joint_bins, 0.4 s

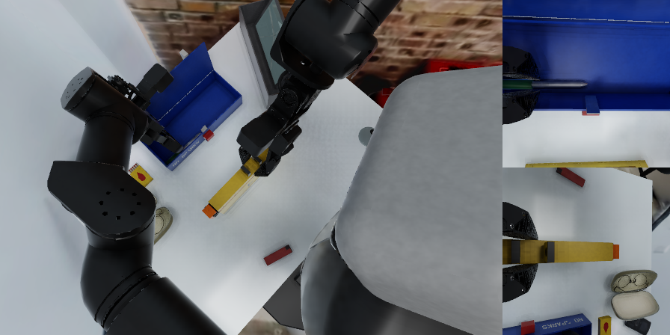R joints 71 -139 -54 -133 -80 32 -1, 278 -1 147, 0 51 -86, 100 1 1, 30. L joints 96 174 55 -43 50 27 -70, 477 80 37, -35 -17 -92, -93 1 36, 12. Camera 183 100 854, 13 -14 -98, -72 -69 0

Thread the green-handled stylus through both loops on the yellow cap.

128 128 128 128 128 128 128 0 131 130 128 132 127 126 129 35
